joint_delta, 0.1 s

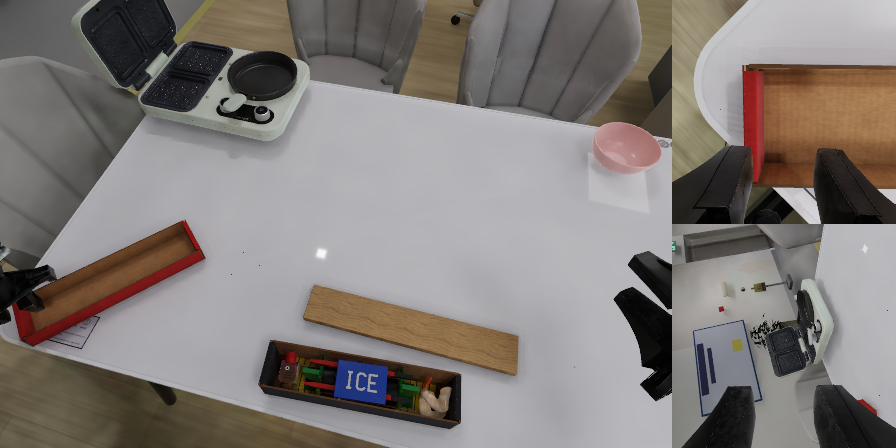R joints -29 69 -53 84 64 1, 347 -256 315, 79 57 -21, -26 0 -97, 29. L joints 47 100 -64 -4 51 5, 235 538 74, 10 11 -99, 68 -73 -2, 28. Camera 105 -3 695, 54 12 -83, 22 -97 0

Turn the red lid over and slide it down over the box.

R500500500500500500501 L543508488484511524499
